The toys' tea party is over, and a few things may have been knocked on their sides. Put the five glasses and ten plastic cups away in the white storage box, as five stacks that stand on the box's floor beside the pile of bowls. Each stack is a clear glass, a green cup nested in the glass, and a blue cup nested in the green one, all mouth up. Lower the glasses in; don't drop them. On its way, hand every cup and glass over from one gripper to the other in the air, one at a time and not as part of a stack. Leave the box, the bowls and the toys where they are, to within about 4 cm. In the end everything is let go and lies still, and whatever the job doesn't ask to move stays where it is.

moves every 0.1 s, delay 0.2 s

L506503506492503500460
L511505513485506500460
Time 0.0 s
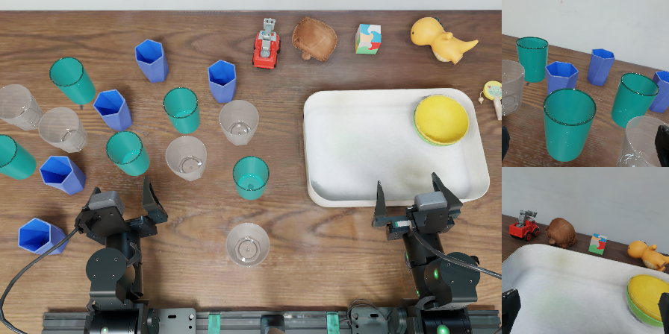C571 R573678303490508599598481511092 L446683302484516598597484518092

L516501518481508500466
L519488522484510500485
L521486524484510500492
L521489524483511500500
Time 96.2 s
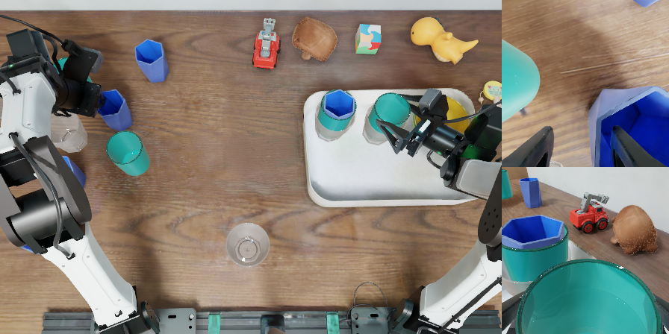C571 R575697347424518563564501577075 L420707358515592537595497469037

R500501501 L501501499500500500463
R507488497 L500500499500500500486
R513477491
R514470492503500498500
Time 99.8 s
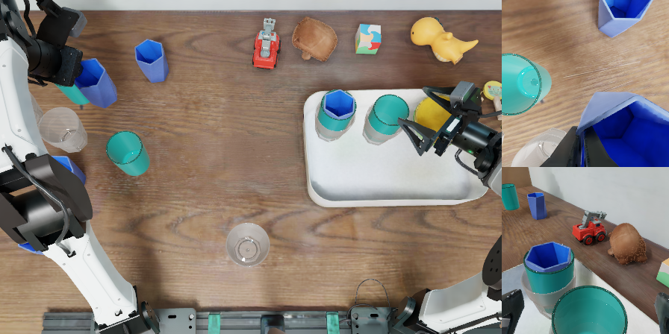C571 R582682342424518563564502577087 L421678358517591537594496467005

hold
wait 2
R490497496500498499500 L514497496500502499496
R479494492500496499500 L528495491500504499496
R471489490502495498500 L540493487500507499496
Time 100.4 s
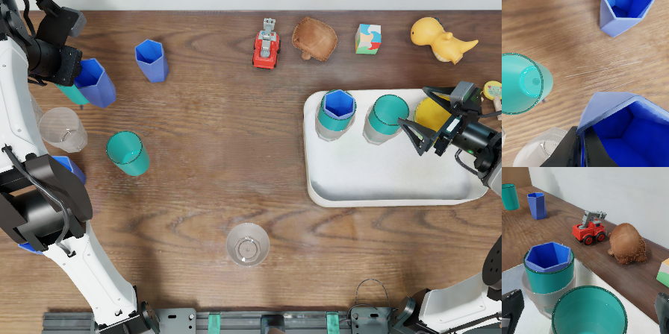C571 R581682342424519563564503577087 L421678358516592537594497467005

R472490490502495498500 L539488487502507500496
R470494487500495499500 L541481487504507500496
R469497486499495500500 L542481483503506500496
R465496483498495500500 L547483480502507499496
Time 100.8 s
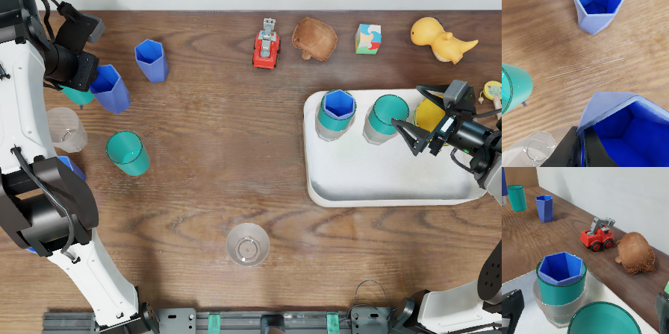C571 R576678340422518560561499579087 L429679356518592535592496462005

R474497487498496500500 L536487485502505499496
R475497488498496500500 L535487484502504499496
R472497486497496500500 L538489483501504499496
R465497483497495500500 L546488480501506499496
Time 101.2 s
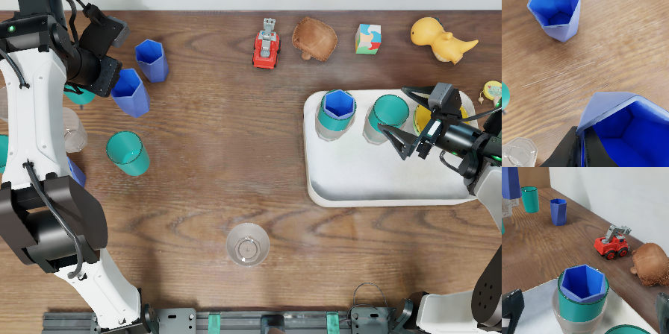C571 R568675337420518557557496582087 L441676352521591535589497455005

R474499486497497500500 L536488484502505499496
R475499487497497500500 L533487483502504499496
R473499487497496500500 L536489482501504499496
R467497484497495500500 L544489479501506499496
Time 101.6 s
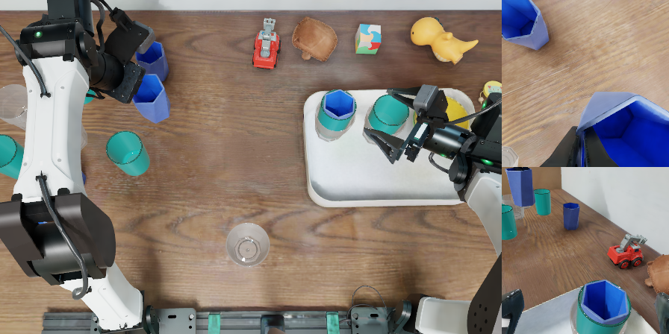C571 R561672334417519553553495585087 L452674349523591534586497449005

R476500487497497500500 L534490483501505499496
R476500486496497500500 L532489483501504499496
R474500486496497500500 L535490481501504499496
R468498483496495500500 L543490478501506499496
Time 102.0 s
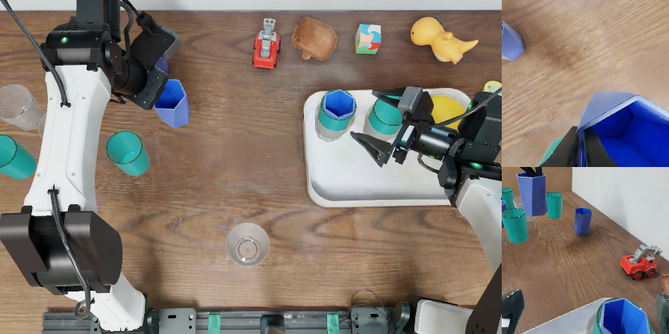C571 R553669331415519549548493587087 L463672345526591533583497444005

R477501486496497500500 L533490482501504499496
R477502487496497500500 L531490482501503499496
R474502486496497500500 L533491481501504500496
R468500483496496499500 L541491478501506499496
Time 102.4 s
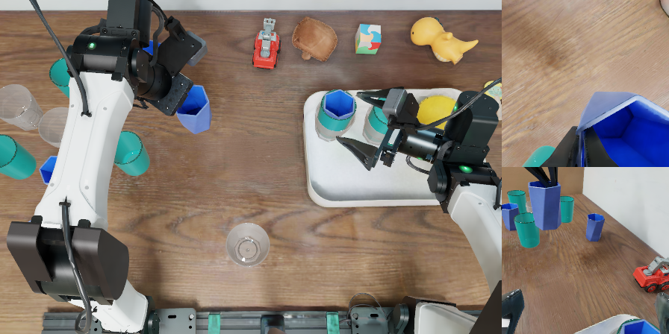C571 R546666328413519544544492590087 L473670342528590532579497439005

R477501487496498500500 L530492481501504499496
R478501487496498499500 L529492481501503499496
R476501487496497499500 L532491481501503500496
R472498485497496499500 L538491479501505499496
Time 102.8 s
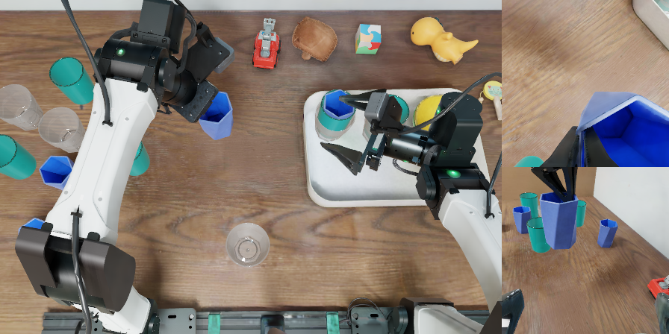C571 R538663324411520540539492592087 L485668338530590531575497433005

R479498489 L529491482501504499496
R482497491498499500500 L523489485502502499496
R483497492498499500500 L520488486502502499496
R483497492 L521487486503502499496
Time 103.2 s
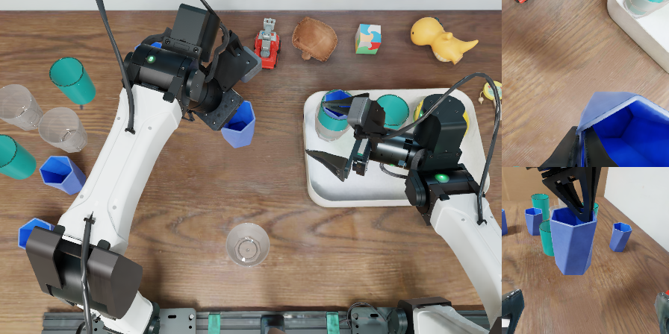C571 R531662321409521536535492593087 L495668334532591528570497429005

R485497493499499500500 L518486488503502499496
R488497494 L515485490503501499496
R489497495499499500500 L513485491503501498496
R490496495 L511486491503501498496
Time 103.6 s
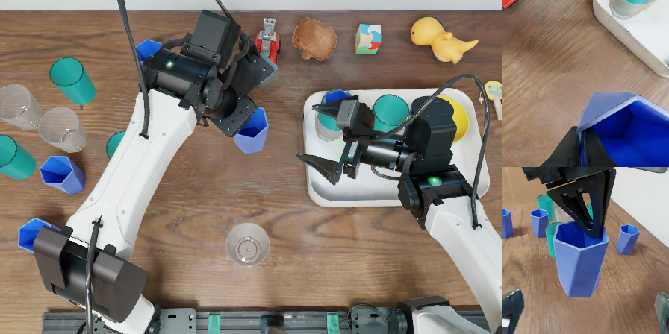C571 R526662319408522534533493594087 L501668331532591527568497427005

R490495495 L511488491
R490494496500499500500 L511487491503501499496
R490494496 L511487492503501499496
R492495497 L508487493503501498496
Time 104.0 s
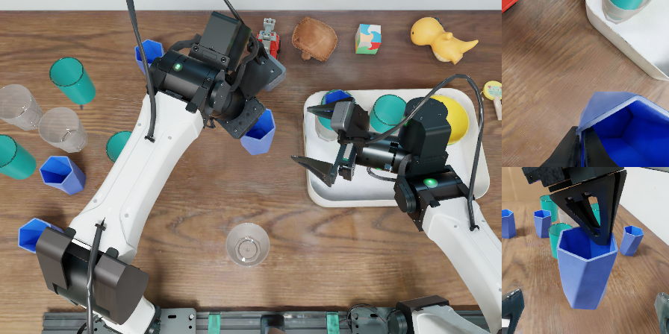C571 R524661318408522532532493595087 L504667330533591527567497426005

R494496497 L505488494
R495497498 L504489495
R495496498 L504489495
R496496497 L504489495
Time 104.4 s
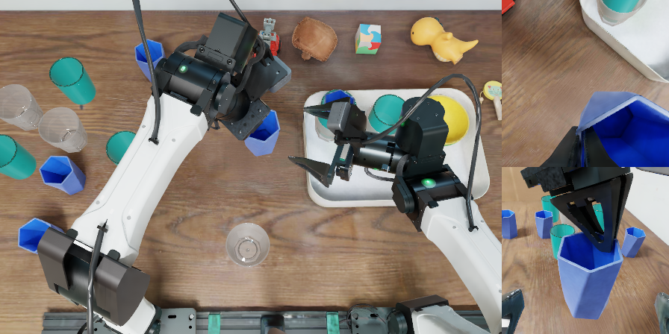C571 R523661317408522532531493595087 L505667329533590527567498425005

R496496497 L504489495
R497497498 L503489495
R498499499 L502490496
L501494498
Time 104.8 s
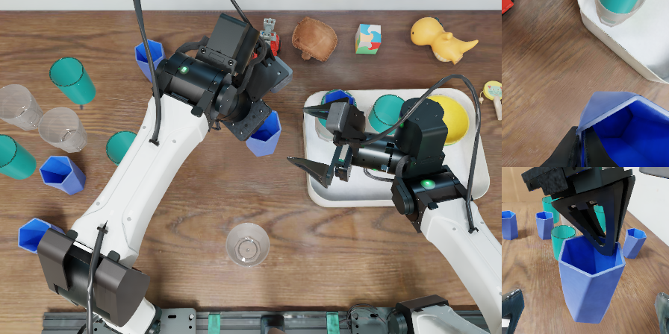C571 R522660317408522532531493595087 L506666329534590527566498425005

L500498499
hold
hold
R488501505501500501500
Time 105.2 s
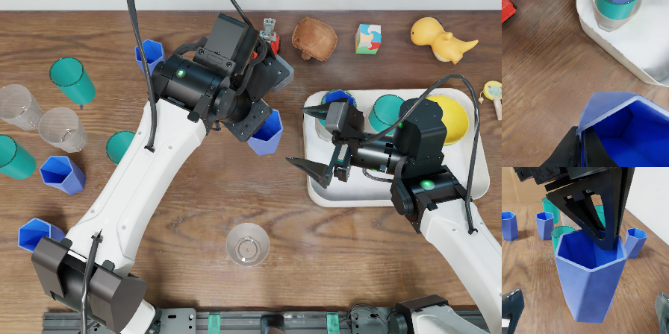C571 R522660317408522532531493595087 L506664328535589529566499425005

R476503509502500502500
R470508512
R471517516495502501500
R473516517495503500500
R473515517496503499500
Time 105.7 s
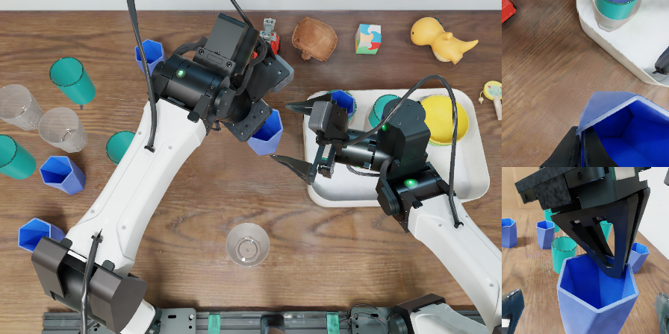C571 R514659318407518531529489595087 L506664328535589529566499425005

R483512513496503499500
R492510510497503499500
R499508507498503499500
R499508506
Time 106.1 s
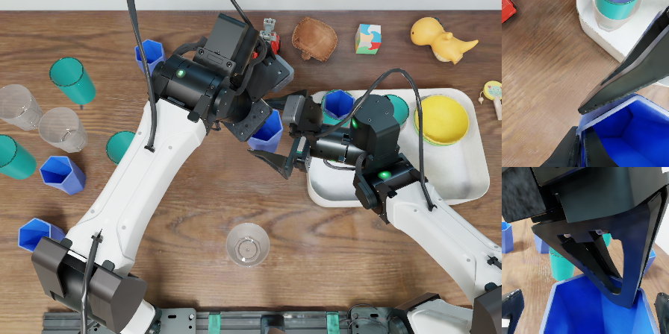C571 R506661321407519531530491595087 L506664328535589529566499425005

R499508505
R499508504
R499507503
R500504502
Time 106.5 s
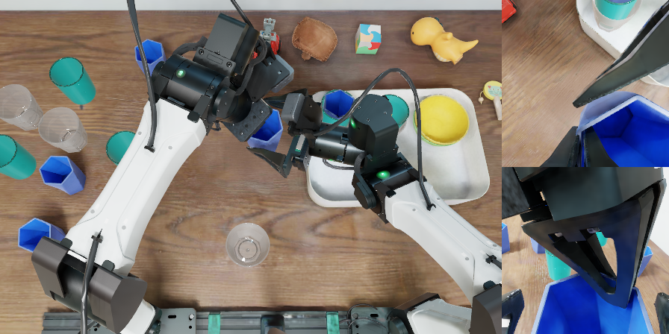C571 R506662322407519532531492595087 L506664328535589529566499425005

R500502501500500500463
R500500500500500500463
R500500500500500500483
R500500500500500500491
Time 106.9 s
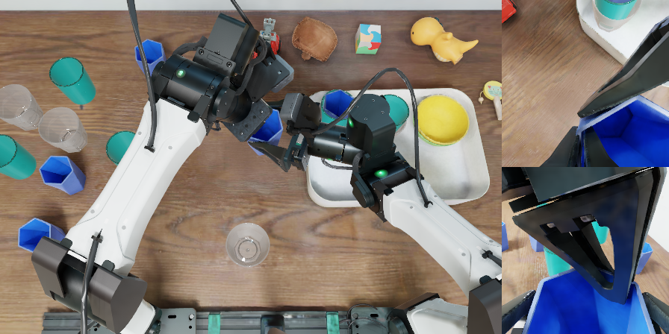C571 R506663322408520533532492595064 L506664328535589529566499425005

R500501500500500500491
R500501500500500500491
L500501500499500501518
L500501500499500501518
L500500501500500500513
L500499502
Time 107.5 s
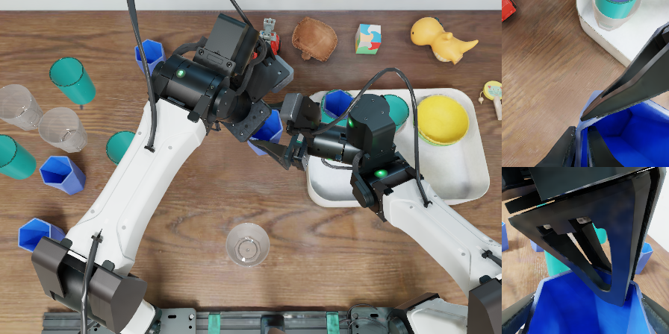C571 R506663322408520533532492595060 L506664328534589529567498425015

R514500505501502500490 L497492498
R529501510502505499490 L494485495500501500500
R539502513503506499490 L491478492501502499500
R535502510503505499490 L492482495
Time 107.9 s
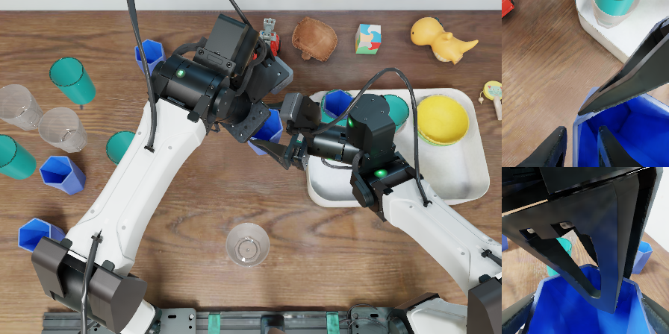C571 R507663323408520533532492594060 L506663327534590528566498425021

R538501509503506498490 L491495489501505499500
R540500508504505498490 L490503485502508498500
R543500506505504498490 L490508479501511497500
R544500505506504498490 L492516475500514496500
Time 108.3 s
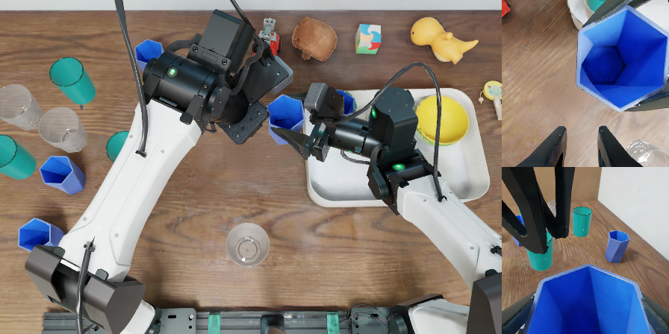C571 R517664329411520541540491591060 L505660324536589526564497423022

R543501503505503498490 L494523473500516495500
R542500502505503498490 L495528471499517495500
R542500502505503497490 L496528470500518495517
R542500503506503497490 L496527470500519494517
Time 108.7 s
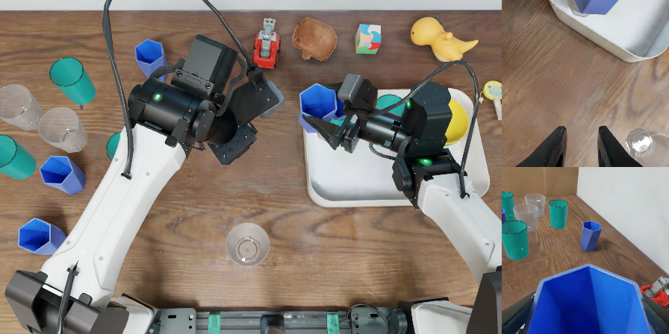C571 R532664335415520549547488587060 L503665317542588522553495416022

R541498505507503498490 L496526470500518494509
R541497506507503498490 L496526470500518494500
R541499508506503498490 L497527469500519494500
R541499509505503498490 L497527470500519493500
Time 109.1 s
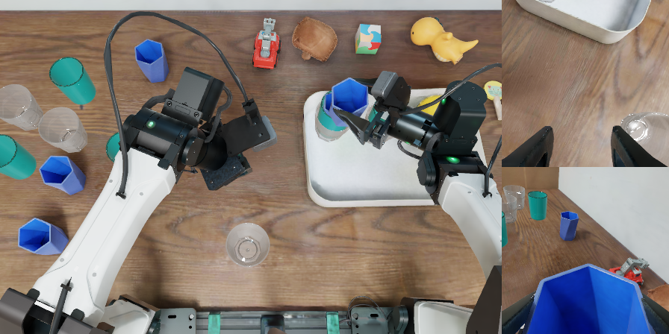C571 R546665338420520556554484583060 L501674308549586514538493408038

R541499510505503498490 L497527470501519493500
R540499510505503497490 L497527470501518493500
R538500509505502498490 L498525471501517493500
R525499504505500498490 L499516480501513494500
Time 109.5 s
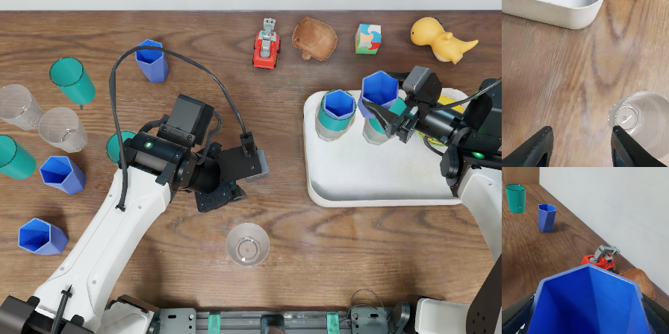C571 R560666342425520563560480578060 L500683299554584504521491403038

R519502502504500499490 L501515483500511495500
R515502501504499499490 L502515485500509495500
R517504502504500499490 L502518484499508495500
R516503502503500499490 L502516485499507496500
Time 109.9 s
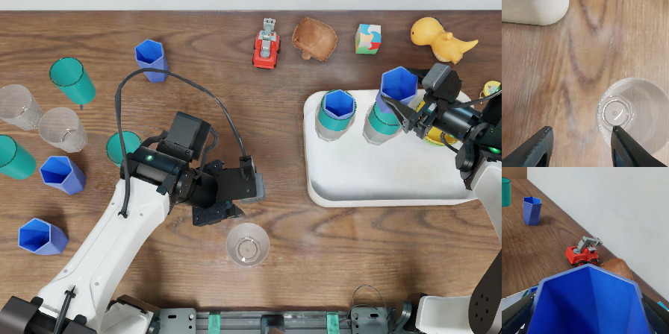C571 R568667345427519566562478575060 L500689293557582497508491401038

R511504500503500499490 L503513488499505497500
R507504499503499499490 L503512491499504497500
R505506497 L504512491499503498500
R505509496 L505512490498502498500
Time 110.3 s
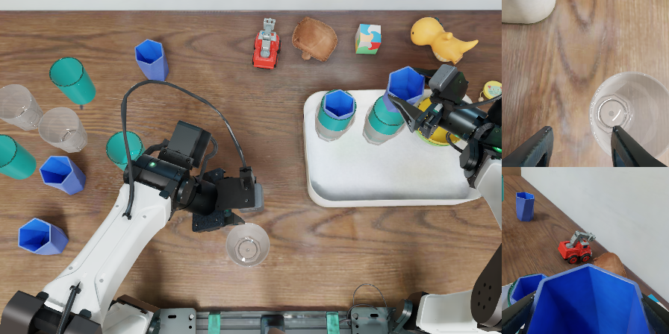C571 R572669346428519567563476574060 L500693291559581495503492400038

R504511496 L504513490497502498500
R504513495 L504513491496501499500
R503512494 L503511491496501499500
R503511493 L502509491496501499500
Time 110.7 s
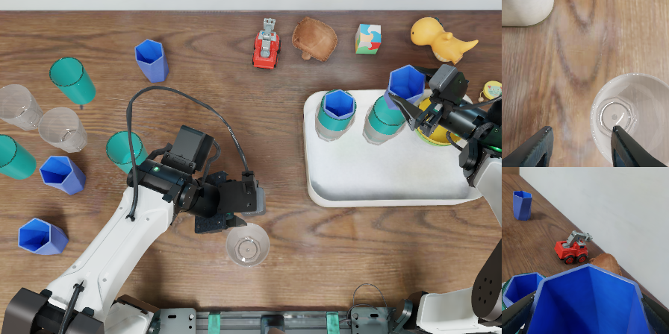C571 R573670347429518568563474573060 L501696290560580496501494400038

R503508493 L500509491495500499500
R503508493 L500508492495500499500
R503508493 L501507492495500499500
R503508493 L501507493496500499500
